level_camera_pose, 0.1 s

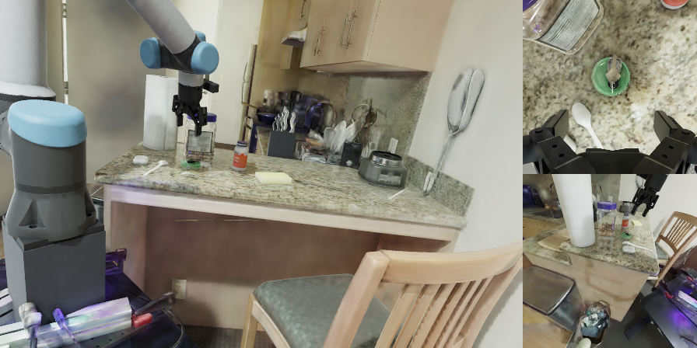R -214 205 1063, -2 97 23, 79 16 -59, 85. Camera 346, 4 29 96, 99 -15 0
R447551516498597523579516441085

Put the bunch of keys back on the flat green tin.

R447547515499597525578516440085
